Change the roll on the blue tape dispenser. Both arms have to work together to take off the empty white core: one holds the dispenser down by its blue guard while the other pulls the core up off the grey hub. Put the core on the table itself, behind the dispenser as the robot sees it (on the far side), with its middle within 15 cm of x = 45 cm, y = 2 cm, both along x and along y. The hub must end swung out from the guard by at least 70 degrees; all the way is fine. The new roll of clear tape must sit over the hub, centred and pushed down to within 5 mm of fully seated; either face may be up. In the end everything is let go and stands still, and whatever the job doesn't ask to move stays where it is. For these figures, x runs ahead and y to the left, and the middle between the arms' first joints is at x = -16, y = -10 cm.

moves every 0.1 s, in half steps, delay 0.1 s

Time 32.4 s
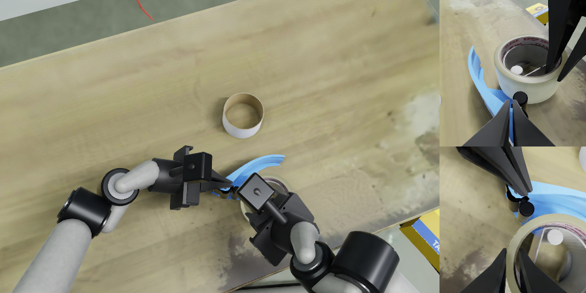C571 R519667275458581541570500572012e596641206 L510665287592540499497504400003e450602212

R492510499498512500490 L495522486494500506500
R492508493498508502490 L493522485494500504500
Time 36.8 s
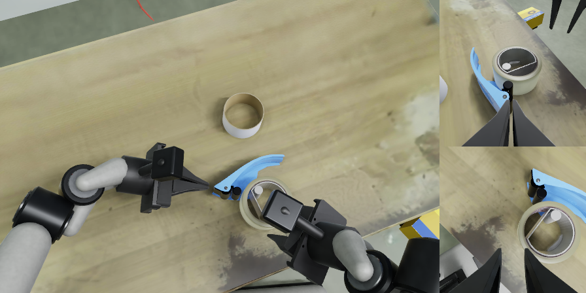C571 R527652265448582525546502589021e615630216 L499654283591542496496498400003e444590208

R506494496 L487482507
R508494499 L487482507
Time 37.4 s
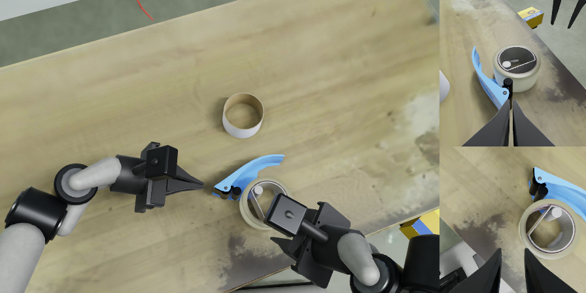C571 R527651264448582525545502589021e617629217 L498654283591542496497498400003e444589208

L497486508
L498490506
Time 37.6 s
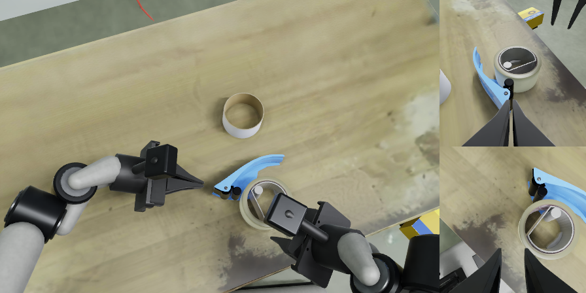C571 R527651265448582525545501589021e617628217 L497652284591542497496499400003e444589208

L500496502
hold
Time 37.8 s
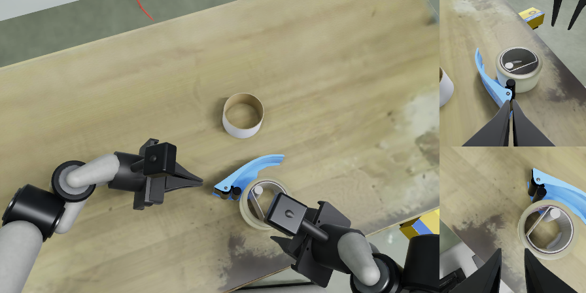C571 R527651265448582525546501589021e617628217 L497652284590542497496500400003e444589208

hold
hold
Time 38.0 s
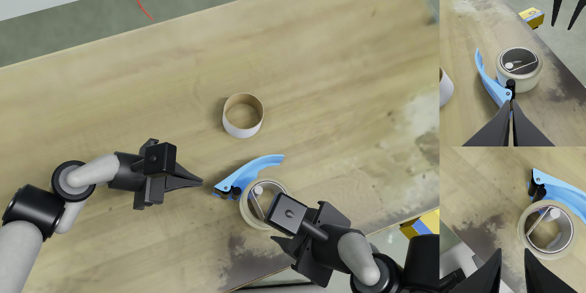C571 R527651265448582525546501589021e617628217 L497652284590542497496500400003e444589208

hold
hold
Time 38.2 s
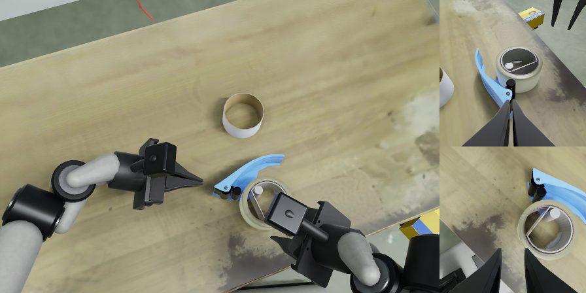C571 R527651265448582525546501589021e617628217 L497652284590542497496500400003e444589208

hold
hold
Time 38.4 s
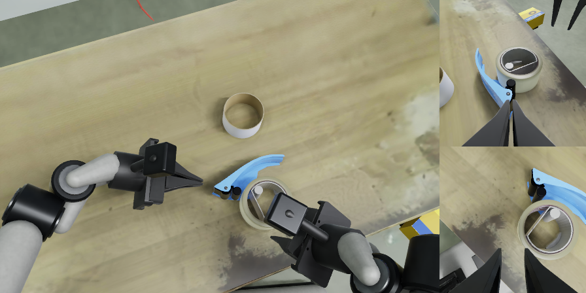C571 R527651265448582525546501589021e617628217 L497652284590542497496500400003e444589208

hold
hold
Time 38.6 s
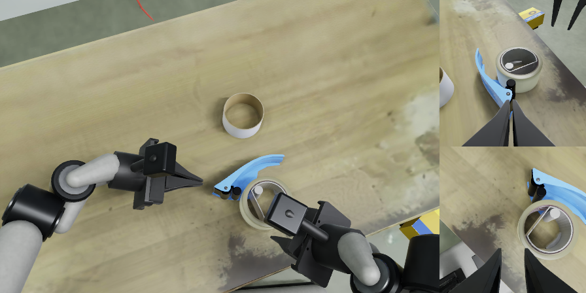C571 R527651265448582525546501589021e617628217 L497652284590542497496500400003e444589208

hold
hold
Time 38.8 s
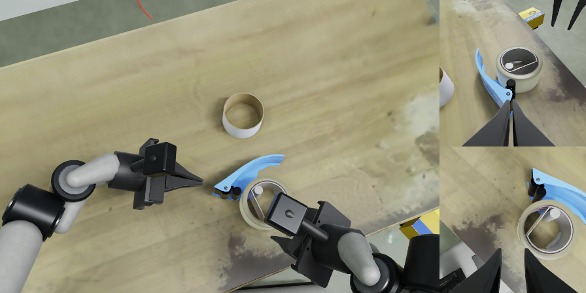C571 R527651265448582525546501589021e617628217 L497652284590542497496500400003e444589208

hold
hold
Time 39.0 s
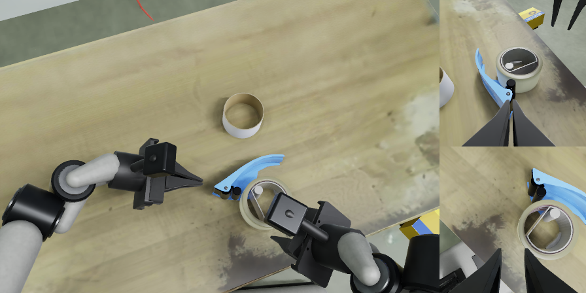C571 R527651265448582525546501589021e617628217 L497652284590542497496500400003e444589208

done
